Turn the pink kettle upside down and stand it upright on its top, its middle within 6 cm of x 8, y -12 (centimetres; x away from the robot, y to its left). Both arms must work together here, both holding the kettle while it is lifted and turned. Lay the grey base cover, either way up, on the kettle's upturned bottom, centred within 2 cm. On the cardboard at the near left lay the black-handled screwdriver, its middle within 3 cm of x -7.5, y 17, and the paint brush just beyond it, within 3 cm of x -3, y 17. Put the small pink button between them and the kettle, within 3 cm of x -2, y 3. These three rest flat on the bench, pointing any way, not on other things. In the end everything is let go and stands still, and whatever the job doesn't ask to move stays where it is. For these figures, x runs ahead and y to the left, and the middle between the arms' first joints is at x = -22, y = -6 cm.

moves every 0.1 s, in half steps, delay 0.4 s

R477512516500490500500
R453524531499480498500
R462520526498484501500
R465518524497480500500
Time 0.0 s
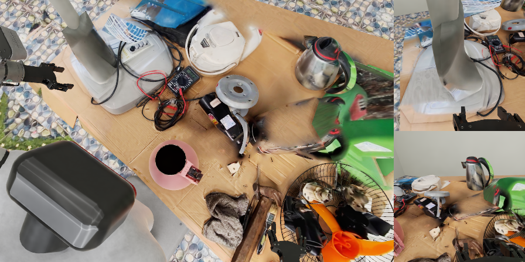C575 R564697232515557581598503480064e500649173 L397698346548583528553498415065e372653279

R458522530497470497500
R449526535497464500500
R451524535497464500500
R452522533497464500500
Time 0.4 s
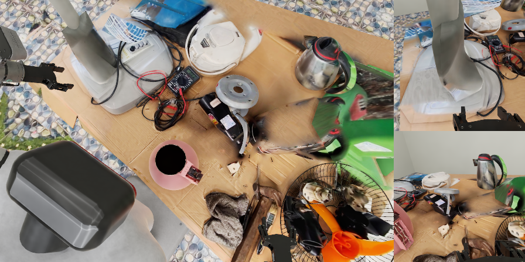C575 R558701237506558581600502491064e501650174 L397698346548583528553498415065e372653279

R452522533497464500500
R452520530496464498500
R452518530497464497500
R452516527497464497500
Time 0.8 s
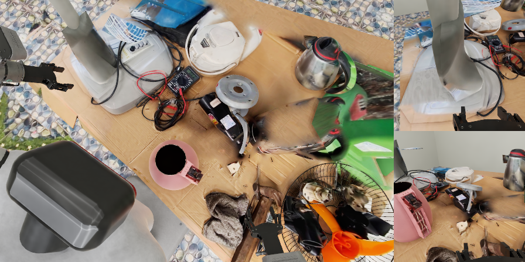C575 R547706244487559579599501515064e506651176 L397698346548583528553498415065e372653279

R452514527497464500500
R452514524497464500500
R454514523499464498500
R454512520499464498500
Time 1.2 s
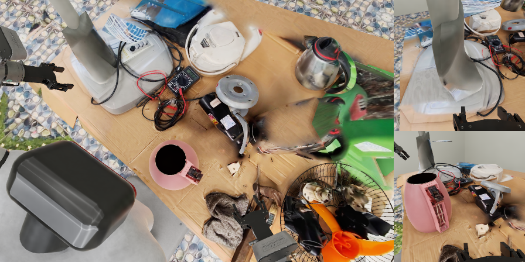C575 R537710250468561572592501540064e513651181 L397698346548583528553498415065e372653279

R454510520497464497500
R456510519497466497500
R459510516499468498500
R471506512500478500500
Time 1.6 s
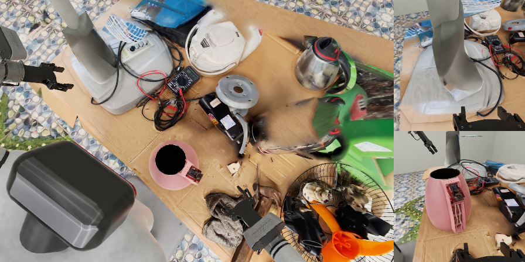C575 R527713255451562561578501563064e520651187 L397698346548583528553498415065e372653279

R479506509500486500500
R480510507500488500500
R480508507500490500500
R484508506500492500500
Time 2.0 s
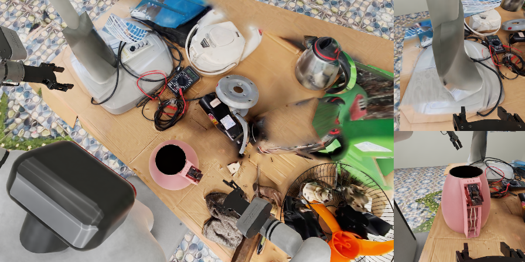C575 R518715258439564547562500579064e524651194 L397698346548583528553498415065e372653279

R488506505500494500500
R491506505499494498500
R491506505
R491504505500494500500
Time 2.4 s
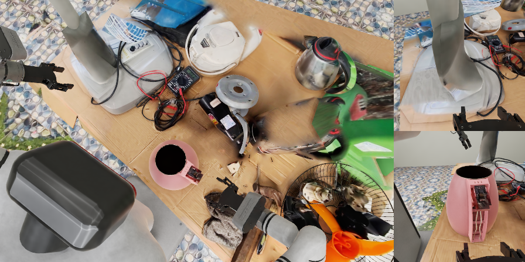C575 R515717260436564543555500583064e525651197 L397698346548583528553498415065e372653279

R490504503500494500500
R494504502
R497502500
hold
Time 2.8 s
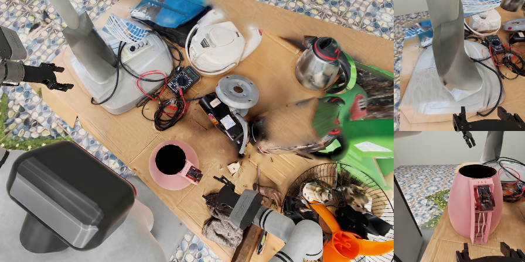C575 R513718261435564540552500585064e525652198 L397698346548583528553498415065e372653279

hold
hold
L508494494501504502500e496498498
L529484476501516504500e486494493
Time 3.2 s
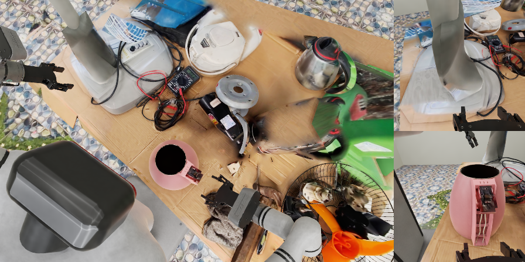C575 R512718261434564539551500586064e525652199 L397698346548583528553498415065e371653279

L553474451501530507500e477488491
L563474429499536508500e471486487
L557482421496534508500e473486486
L534490441497524505500e481490490
L509496474500510503500e491494495
L499500493
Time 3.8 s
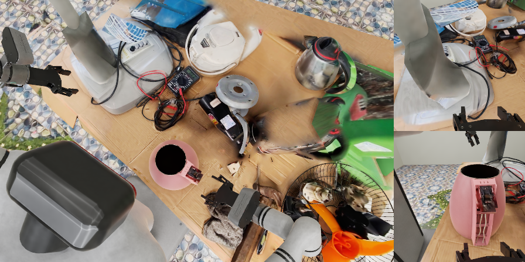C575 R512718261434564539550500586064e525652199 L406694339548585521540500408065e369651278

hold
hold
hold
L508500501499502498500e499500506
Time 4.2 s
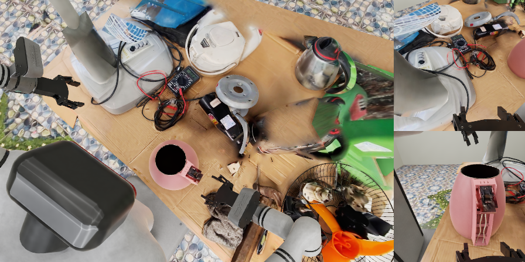C575 R512718261434564539550500586064e525652199 L412692330548587514527500404065e366650276

L528498503499504496500e506502516
L558496504496508493500e514506530
L589492501493512488500e526510544
L614488496493518485500e535512554
L635484487492522484500e543510561
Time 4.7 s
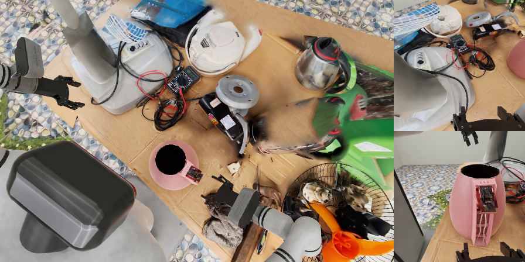C575 R512718261434564539550500586064e525652199 L413692330549586513526499403065e366650277

L647480473488526486500e554508567
L653474458490530488500e564502574
L654470441491532492500e574498573
L647470424492534496500e583490574
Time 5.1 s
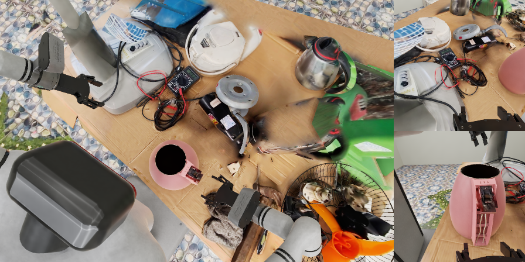C575 R512718261434564539550500586064e525652199 L432690329557582503517492402065e372651285

L639470410494536499500e589482569
L621476399497536505500e595474564
L603482393501536510500e601466556
L583490394506536513500e601460546
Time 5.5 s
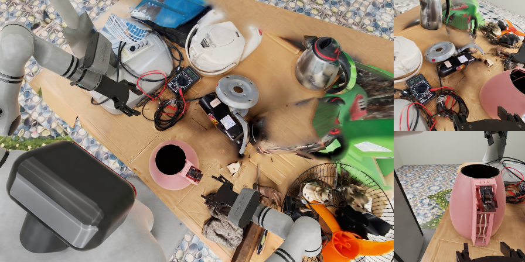C575 R512718261434564539550500586064e525652199 L463686318560578483496482402065e385651300

L563498398512534514500e599454534
L545506408517528514500e596452524
L531514422521524516500e591450515
L521518438523522515500e586448506
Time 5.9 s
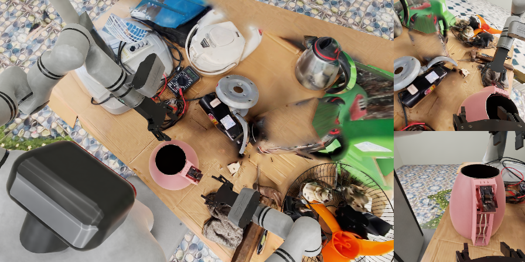C575 R512718261434564539550500586064e525652199 L486682297549581467473478406065e404646312

L514520452525520511500e575450500
L510520465523516509500e566454495
L508518478522512508500e556460489
L504514486519508505500e544468490
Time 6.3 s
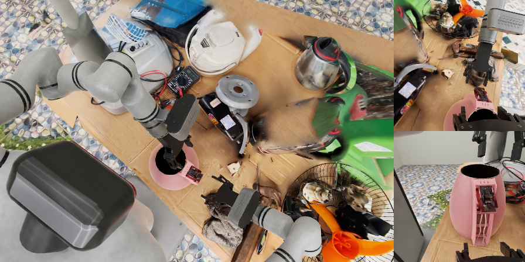C575 R512718261434564539550500586064e525652199 L494685279533590470459485410065e422636317

L504510492515506503500e532476492
L503506497510504502500e519486495
Le507494496
hold
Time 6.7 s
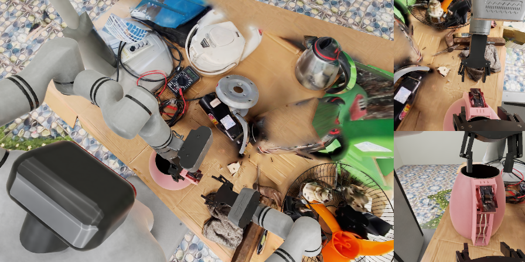C575 R512718261434564539550500586064e525652199 L495689273524595482451496413065e435628316

hold
hold
hold
R492506509 L502512499
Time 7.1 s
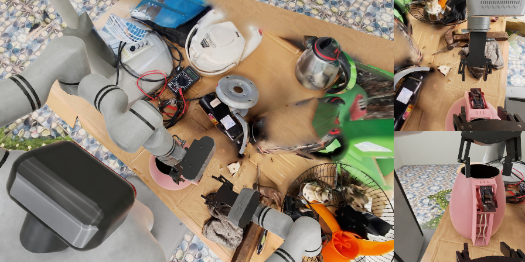C575 R512718261434564539550500586064e525652199 L496690272522597487449500414065e438625315

R486510517 L503522497
R483512520 L503524495
R486510517 L505522496
R486512514 L505520496e501490507
R488512510 L505518496e501484510
R488512507 L504514502
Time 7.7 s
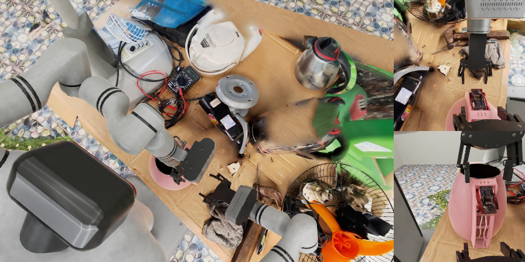C575 R510720263434564538550500586064e524652200 L496693272522597487449500414065e438625314

R488510507 L504514502
R490510506 L503514500
R492510506 L502512496
R494508505 L502508499e501486507
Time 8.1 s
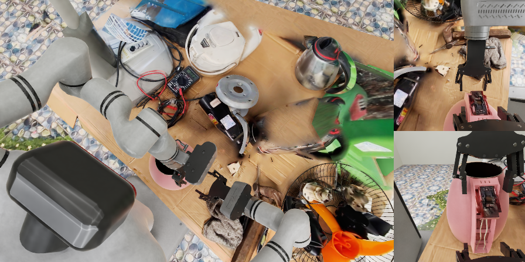C575 R507722265434564539550500586064e523653202 L497697271522597487449500414065e439625314

R494506505 L502508499e502482509
R494506505e504498492 L505506503
R494506505e504498492 L504508502
R500504503 L502508499
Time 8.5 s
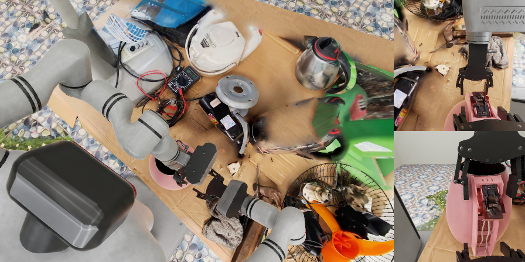C575 R505724266434564539550500586064e522654203 L497700270522597487449500414065e439626314

R498506501 L500506497
R496506501 L502506499e501488507
R496504501 L502506499e502486509
R497504503 L503504503
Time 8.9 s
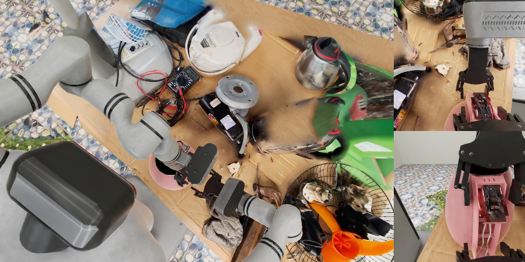C575 R503725267434564538550500587064e522654203 L498702271522597487449500414065e439624315

R497506503 L503504503
R497506503 L501504502
R497504503e505498493 L500504500
R497504503e506496492 L502506499e501490504
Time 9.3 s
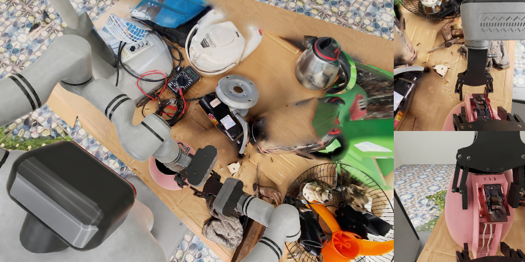C575 R503726268434564539550500586064e522654203 L498703270522597487449500414065e440623315

R501504502 L502506499e502488506
R500504500 L503502503
R498504501 L503504503
R497504503 L501504502
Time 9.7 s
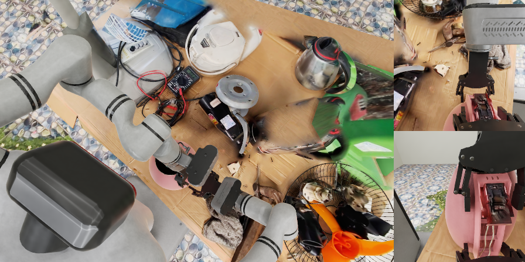C575 R501727268434564538550500587064e522654203 L498704270522597487449500414065e440623315

R498502501
hold
hold
hold
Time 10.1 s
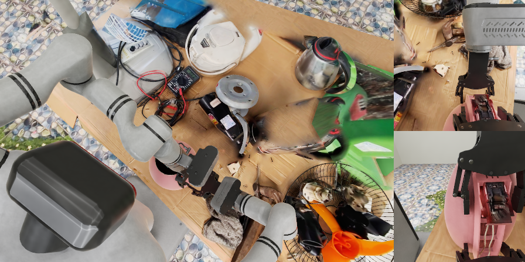C575 R501727269434564538550500586064e522654203 L498705270522597487449500414065e441621315

R500502500502502499460 L500500500499502498460
R500502500502502499460 L500500500499502498460
R499500498500500500460 L500500503500500500460
R500500500500500500460 L500500503500500500460
R500500500500500500460 L500500500500500500460
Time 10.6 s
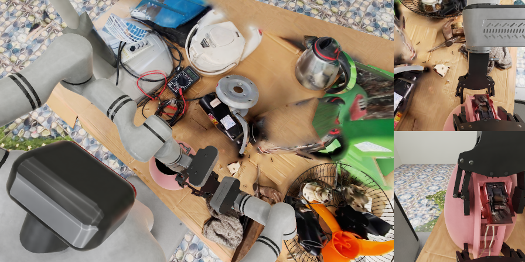C575 R501727269434564539551500586058e522654203 L498705270522597487449500414059e440622315

R500500500500500500460 L500500500500500500460
hold
hold
hold
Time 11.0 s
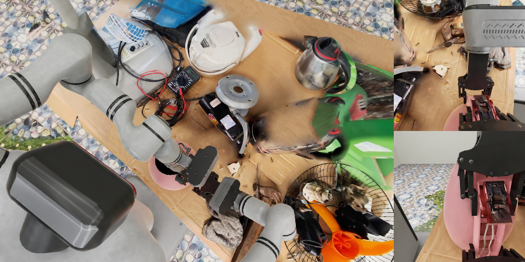C575 R501728269434564539551500586043e521654202 L498705270522597486449500414044e440622315

hold
R500492500 L500492500
R500484500 L500484500
R503476500 L500476503
R504472499499500498490 L500472503499500498490
R506470501 L501472504
R504474499 L500474503500500497490
R507472499499498498490 L498474504499500496490
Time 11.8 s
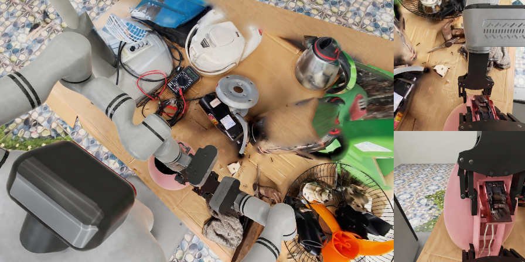C575 R501726269434565539551500586043e521654201 L498704270522597487449500414044e440621316

R508470501497500497490 L499474506
R508470501498500494490 L499474508499498496490e493480514
R507470499e514492486 L498476507
R507478499500498497490e515492490 L499480506
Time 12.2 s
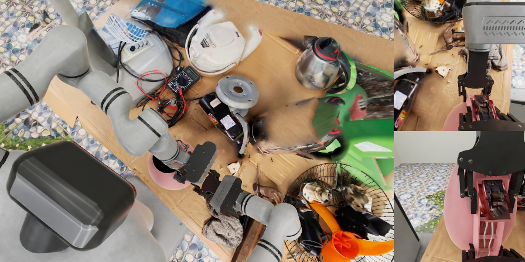C575 R502720269435566538550500586044e522653199 L498698271524596486449500414044e440618318

R507476502500498497490 L499480508497500497490
R507472502499498496490 L498478510496500495490
R510470502498498494490 L498476510498498494490
R510470502498498494490 L498478510
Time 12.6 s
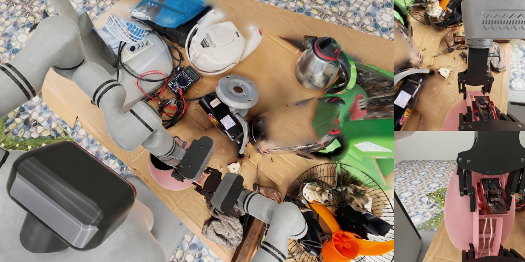C575 R503715269437568537550500587044e523652198 L497694272526596485450500414043e438615320

R507478502 L499484508499498496490
R505478503499500496490 L498486510
R505474503498498494490 L495484512498498494490
R508470506498498494490 L494480515498498494490
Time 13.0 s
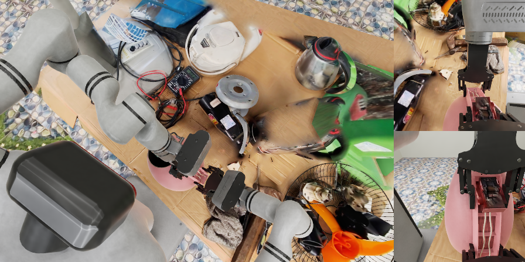C575 R505710269438571535549500587044e526651197 L496689273528595483450500413043e435614323

R508470506498498494490 L493482514496498495490
R508470506499498493490 L492486515498498494490
R506470508498498491490 L490488516498498494490
R505468509496498493490 L488490517498498494490
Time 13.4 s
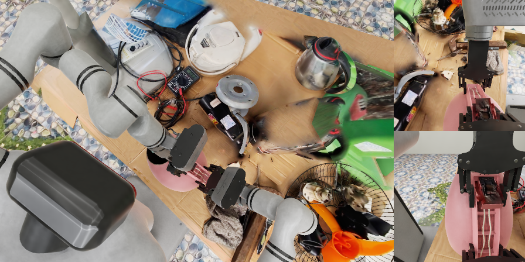C575 R506705269441573533549500587044e528650198 L495686275531593482451500413043e432613325

R503468510498496491490 L488490517498498494490
R502470512498496491490 L487494519498498494490
R500470513498498491490 L485496520496496495490
R499468514498498491490 L484498521496496495490
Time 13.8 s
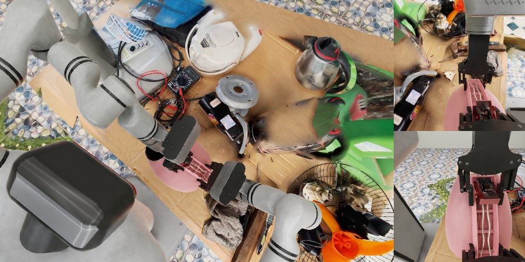C575 R507700270444577530548501588044e531649200 L494683277535591480452500412043e426613328

R497476513499496493490 L487500516498498494490
R495478512499496493490 L486504517498498494490
R492476515496496493490 L483504517498498494490
R491472518498496491490 L481506521498496494490
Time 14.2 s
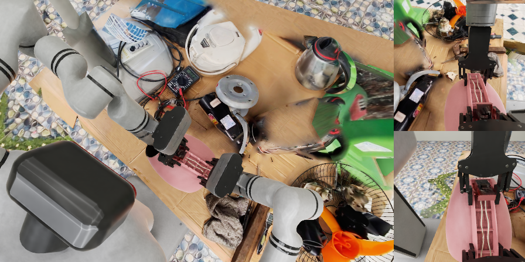C575 R507694272449582527547501588044e534647204 L491681280540589479453500412043e418614331

R493480514501498494490 L487504516
R492484512501496494490 L489510515496498495490
R490486513496496493490 L487512513495498494490
R487484516498496491490 L484516516496496495490
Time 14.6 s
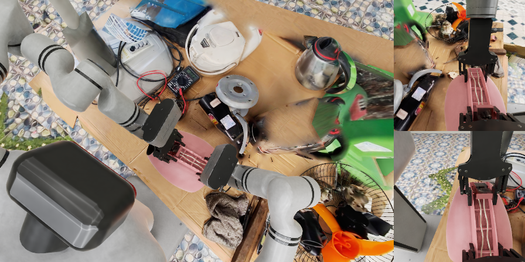C575 R506690274453585523546501589043e536645209 L488681283544587477454500411042e410616332

R489484515501498494490e517480520 L486514514499498496490
R489488515499498496490e517480517 L489514512499498496490
R490490513499498496490 L493514511
R489492515502496496490 L492514509497498497490
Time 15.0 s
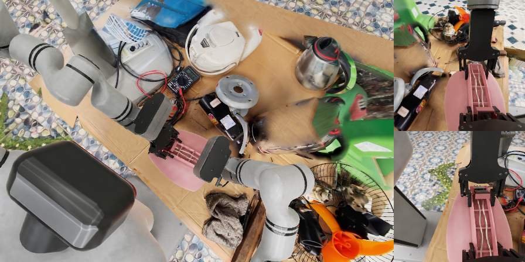C575 R505687276457588521545501589043e538642215 L486683286548584476455500411042e402618332

R487492513502498496490 L494512508
R489492512500498497490 L492512506497498497490
R489492512 L495510507
R489494512500498497490 L494510505499498498490
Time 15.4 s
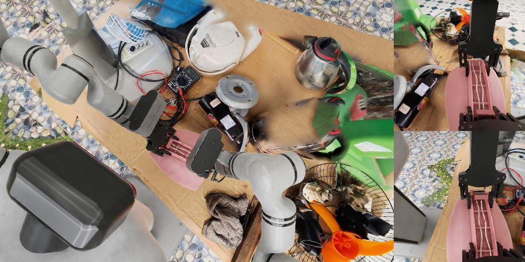C575 R504686278461590519544501590043e540640219 L484686288551583475455500411042e396620331

R491494508e511486509 L495508504
R491494508e511484507 L497506505499498498490
R492492509502498499490 L497504505
R491492511 L497506505499500498490
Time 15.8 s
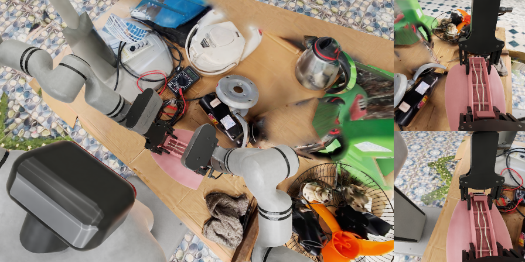C575 R502686280463591518543500590042e540639222 L483688289552581474456500410042e391622330

R491494511 L498506504500500497490
R491496508 L497506503
R490494506500500500490 L497506503499498498490
R491494508 L497506503
